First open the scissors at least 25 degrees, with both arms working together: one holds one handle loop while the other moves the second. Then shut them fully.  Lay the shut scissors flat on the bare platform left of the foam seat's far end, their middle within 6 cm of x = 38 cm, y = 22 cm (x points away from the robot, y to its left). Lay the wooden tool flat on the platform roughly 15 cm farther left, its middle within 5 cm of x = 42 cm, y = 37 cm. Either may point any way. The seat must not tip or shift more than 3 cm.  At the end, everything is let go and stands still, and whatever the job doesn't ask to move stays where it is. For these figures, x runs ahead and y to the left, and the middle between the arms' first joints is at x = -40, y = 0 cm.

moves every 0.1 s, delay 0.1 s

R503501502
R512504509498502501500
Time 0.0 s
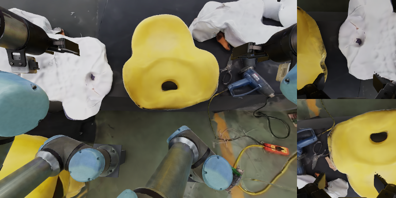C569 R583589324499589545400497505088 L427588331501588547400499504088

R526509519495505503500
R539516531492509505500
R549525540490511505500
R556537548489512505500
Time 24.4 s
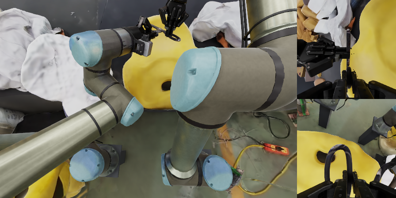C569 R522603367480586454408467478011 L505595361552548571481587454011

L505501498501497502490
L504501498500497501490
L504501498500497501490
L505501498501496502490
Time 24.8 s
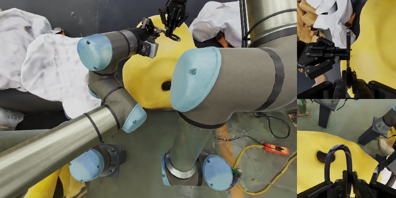C569 R522603367480586454408467478011 L507595360547549574481587454011

L505501498501496502490
L505501498501497502490
L504501498500497501490
L504501499500497502490
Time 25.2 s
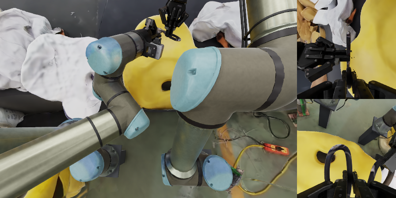C569 R522603367480586454408467478011 L509595359542549576481587455011

L503501499
L503501499
L502501499501499500490
L503501499501498501490
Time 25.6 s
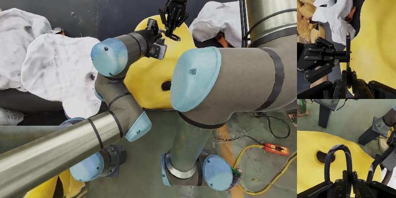C569 R522603367480586454408467478011 L510595359540549577481587454011

L503501499
L503501499500498501490
L502501499
L503501499500498501490
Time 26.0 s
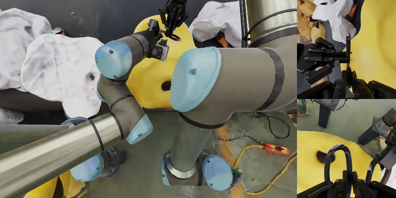C569 R522603367480586454408467478011 L510595359537549579481587455011

L503501500
L504501500500498501490
L503501500500498501490
L504501499500497501490
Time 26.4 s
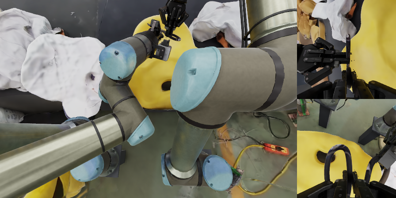C569 R522603368480587454408467478011 L511595359535549580481587454011

L503501499
L503501499
L502501499
L502501499
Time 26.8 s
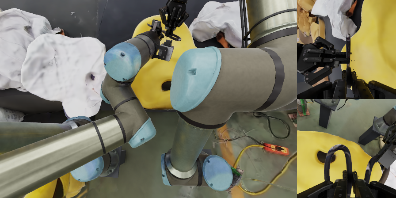C569 R522603368480587454408467478011 L511595359533549581482587454011

L502501499
L502501499500500501535
L502501499500500501535
L502501499500501500535
L501500500500501499521
